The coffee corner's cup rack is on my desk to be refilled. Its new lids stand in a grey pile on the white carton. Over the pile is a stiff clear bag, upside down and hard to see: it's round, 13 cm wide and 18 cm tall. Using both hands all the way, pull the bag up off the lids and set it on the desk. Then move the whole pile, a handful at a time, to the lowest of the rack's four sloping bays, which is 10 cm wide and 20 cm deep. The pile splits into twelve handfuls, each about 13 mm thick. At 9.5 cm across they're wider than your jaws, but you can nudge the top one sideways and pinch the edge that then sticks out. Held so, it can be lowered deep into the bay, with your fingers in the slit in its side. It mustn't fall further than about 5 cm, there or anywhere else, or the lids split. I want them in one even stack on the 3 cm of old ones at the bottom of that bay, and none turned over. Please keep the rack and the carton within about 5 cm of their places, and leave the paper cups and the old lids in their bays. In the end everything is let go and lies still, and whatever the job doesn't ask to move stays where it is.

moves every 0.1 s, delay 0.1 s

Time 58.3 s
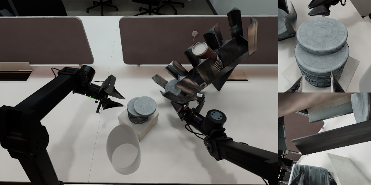C553 R532644341433513573531595511030 L480638340590541486485500401035

R467490467488478521500
R474492473490482517500
R480494479491486514500
R490497489495493508500
R496499495497497503500
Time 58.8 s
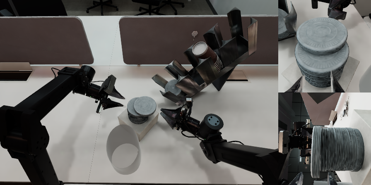C553 R519640329413501550502600501030 L480638340590541486485500401035

hold
R500502499
hold
hold
R491501504
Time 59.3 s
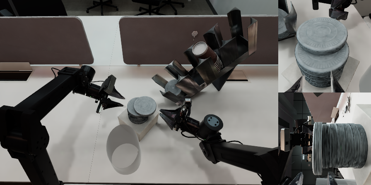C553 R519640328413500548500600500030 L480638340590541486485500401035

R482500510
R479501514
R480501514
R489501509500501500470
R497502505500501500470
